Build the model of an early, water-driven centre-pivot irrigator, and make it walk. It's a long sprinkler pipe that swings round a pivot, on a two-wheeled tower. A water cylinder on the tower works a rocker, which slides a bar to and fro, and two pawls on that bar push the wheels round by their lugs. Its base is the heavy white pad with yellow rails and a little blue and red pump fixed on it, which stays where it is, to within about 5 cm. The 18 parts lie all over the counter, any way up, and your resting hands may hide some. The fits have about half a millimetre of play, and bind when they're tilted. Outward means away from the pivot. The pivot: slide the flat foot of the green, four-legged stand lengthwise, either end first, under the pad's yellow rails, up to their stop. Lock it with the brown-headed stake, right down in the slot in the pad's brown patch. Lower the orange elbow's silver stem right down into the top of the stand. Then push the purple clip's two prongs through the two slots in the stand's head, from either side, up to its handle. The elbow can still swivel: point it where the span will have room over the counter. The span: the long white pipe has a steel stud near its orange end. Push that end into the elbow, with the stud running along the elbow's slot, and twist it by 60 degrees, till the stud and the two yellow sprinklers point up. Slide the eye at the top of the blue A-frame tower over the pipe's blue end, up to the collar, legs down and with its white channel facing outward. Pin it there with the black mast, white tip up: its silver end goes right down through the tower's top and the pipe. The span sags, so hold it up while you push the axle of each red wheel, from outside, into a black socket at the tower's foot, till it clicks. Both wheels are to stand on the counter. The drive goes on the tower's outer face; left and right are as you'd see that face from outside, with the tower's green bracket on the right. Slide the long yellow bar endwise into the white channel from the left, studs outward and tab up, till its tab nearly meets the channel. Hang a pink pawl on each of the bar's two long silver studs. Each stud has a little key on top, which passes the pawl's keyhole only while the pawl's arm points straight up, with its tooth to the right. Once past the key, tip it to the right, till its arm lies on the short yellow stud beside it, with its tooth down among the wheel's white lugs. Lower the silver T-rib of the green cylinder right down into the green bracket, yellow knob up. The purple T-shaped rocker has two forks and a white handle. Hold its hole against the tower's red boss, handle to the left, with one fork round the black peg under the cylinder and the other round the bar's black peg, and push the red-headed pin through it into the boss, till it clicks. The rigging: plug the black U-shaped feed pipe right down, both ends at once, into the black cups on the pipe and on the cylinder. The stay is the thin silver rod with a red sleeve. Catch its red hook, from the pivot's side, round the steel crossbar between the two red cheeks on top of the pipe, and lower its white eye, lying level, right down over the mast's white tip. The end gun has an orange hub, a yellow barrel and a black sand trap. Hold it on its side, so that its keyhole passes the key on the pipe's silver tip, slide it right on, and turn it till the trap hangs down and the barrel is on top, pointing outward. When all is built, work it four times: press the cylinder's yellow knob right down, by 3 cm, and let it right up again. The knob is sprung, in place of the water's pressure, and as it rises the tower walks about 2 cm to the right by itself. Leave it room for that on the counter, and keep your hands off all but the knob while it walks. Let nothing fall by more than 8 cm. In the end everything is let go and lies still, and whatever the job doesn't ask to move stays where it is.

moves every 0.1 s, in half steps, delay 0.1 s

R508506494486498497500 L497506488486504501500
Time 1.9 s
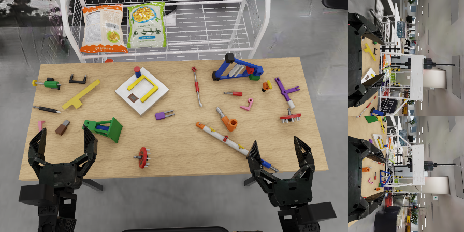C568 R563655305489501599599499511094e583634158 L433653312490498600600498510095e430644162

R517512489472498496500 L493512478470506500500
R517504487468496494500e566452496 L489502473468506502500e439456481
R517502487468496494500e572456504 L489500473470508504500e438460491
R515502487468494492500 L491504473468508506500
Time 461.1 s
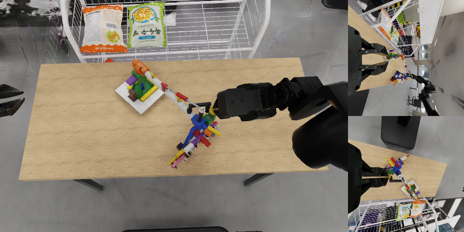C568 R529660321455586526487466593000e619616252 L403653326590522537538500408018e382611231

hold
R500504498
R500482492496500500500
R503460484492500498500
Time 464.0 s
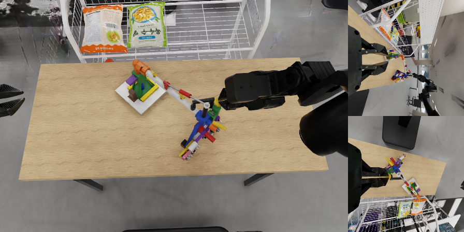C568 R532654324456586524487467593000e619614253 L403653326590522537538500408018e382611231

R502530492
R502532492
R502532492
R502526492
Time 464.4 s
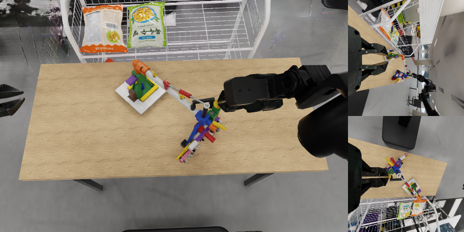C568 R531657324456586524487467593000e619616252 L403653326590522537538500408018e382611231

R502526492
R502526494
R502526492
R502524492
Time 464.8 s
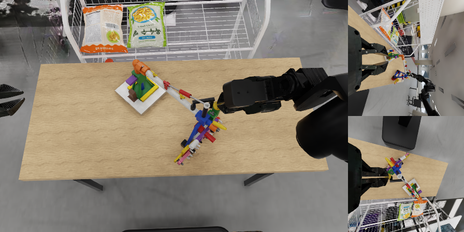C568 R532659324456586524487467593000e619616252 L403653326590522537538500408018e382611231

R502522492
R500500500500500500500
hold
hold
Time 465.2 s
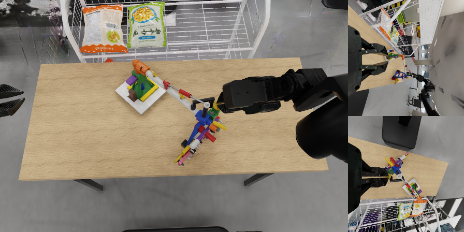C568 R531659324456586525487466593000e619616252 L403653326590522537538500408018e382611231

R500504498
R500482492496500500500
R503460486494500500500
R498442494
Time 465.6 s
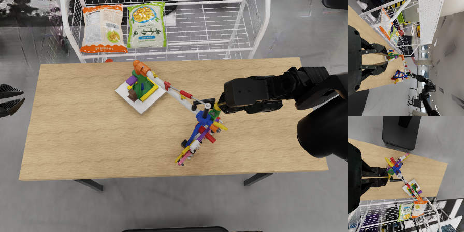C568 R532657323456587523487469594000e619616252 L403653326590522537538500408018e382611231

R498440500
R504422496
R514402493
R527388491502500500540
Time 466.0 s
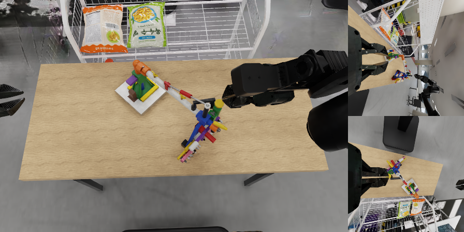C568 R533644321456587521486470594000e619611255 L403653326590522537538500408018e382611231

R533388488502500500540
R531404490504502500540
R527424489504502500540
R514460493502500500540
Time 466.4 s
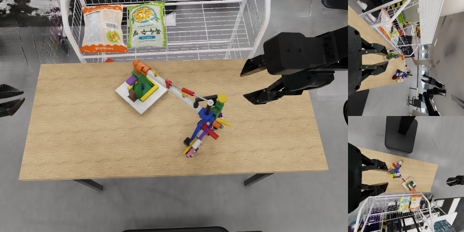C568 R539623319456587522487469594043e621603256 L403653326590522537538500408018e382611231

R504486500502500500540e506482496
R500500500500500500531e504486498
R502498502500500498519
R500500500500500498509
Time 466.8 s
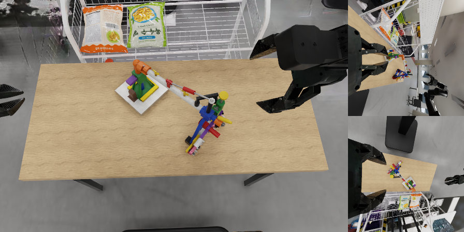C568 R541620318456587523487469594088e622600255 L403653326590522537538500408018e382611231

hold
hold
hold
L500500500500500500540
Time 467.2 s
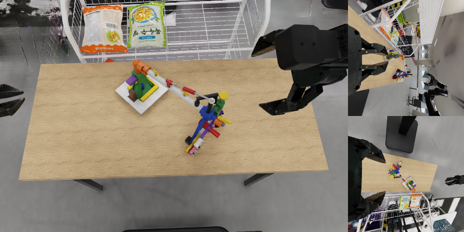C568 R541620318456587523487469594094e622599255 L403653326590522537538500408018e382611231

L500500500500500500540
L500500500500500500540
L500500500500500500540
L500500500500500500537
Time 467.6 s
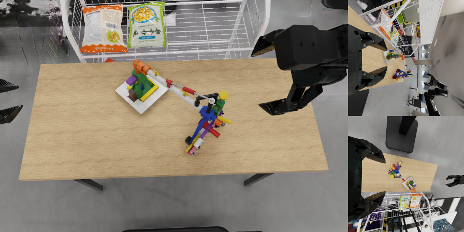C568 R541620318456587523487469594094e622599255 L403653326590522537538500408063e382611231

L500500500500500500525
L500500500500500500512
hold
hold
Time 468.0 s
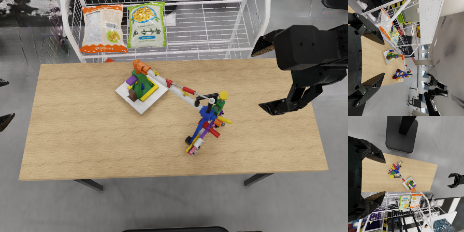C568 R541620318456587523487469594094e622599256 L403653326590522537538500408095e382611231

hold
hold
hold
hold
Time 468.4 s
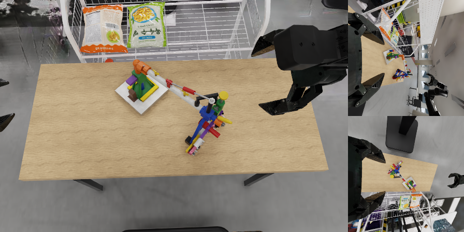C568 R541620318456587523487469594094e622599256 L403653326590522537538500408095e382611231

hold
hold
hold
hold
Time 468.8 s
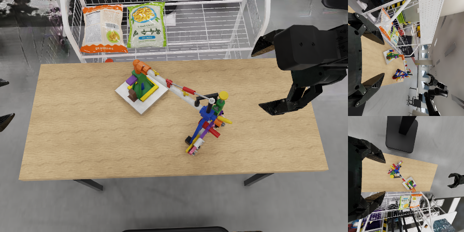C568 R541620318456587523487469594094e622599256 L403653326590522537538500408095e382611231

hold
hold
hold
hold
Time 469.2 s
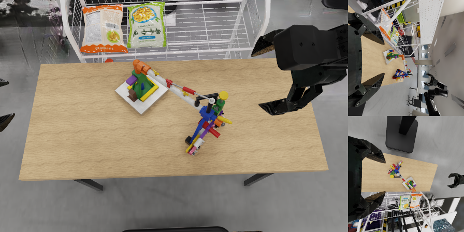C568 R541620318456587523487469594094e622599256 L403653326590522537538500408095e382611231

done
